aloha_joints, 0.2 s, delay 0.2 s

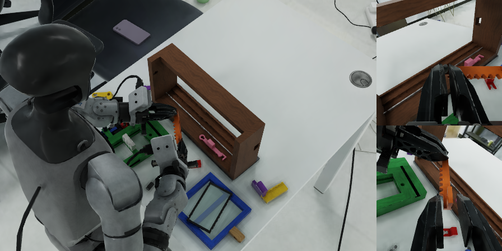R joints 15 -31 18 -39 -3 14 18, 225 -63 108, 72 61 -33, 69 -64 32, 18. L joints -15 44 -43 -30 -24 16 17, 277 5 116, 78 -60 -19, -63 -76 -17, 6. Camera -168 -475 1054, 40 38 -84, 69 -72 0
[-0.258, 0.760, -0.750, -0.521, -0.414, 0.275, 0.294, 0.08, 0.267, -0.543, 0.310, -0.678, -0.046, 0.242, 0.316, 0.22]

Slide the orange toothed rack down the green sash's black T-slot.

[-0.256, 0.756, -0.751, -0.522, -0.413, 0.279, 0.300, 0.00, 0.254, -0.543, 0.315, -0.670, -0.051, 0.247, 0.311, 0.00]
